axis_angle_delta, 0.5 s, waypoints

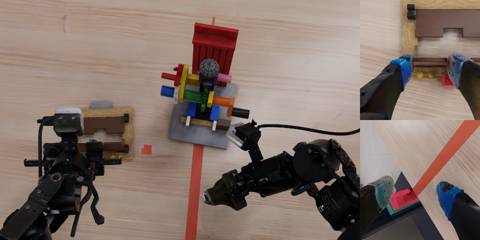R 202 -39 86, -21 72 -67, 43 -54 -72, 44. L 281 217 47, 61 10 -78, 13 -99 -3, 34. Camera 45 9 909, 33 3 -94, 9 -100 0

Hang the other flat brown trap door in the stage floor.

right position: 0.0 0.0 0.0; gripper: 4.5
left position: 0.8 0.2 -0.2; rotation: -0.18 0.98 -0.02 10.4; gripper: 0.0
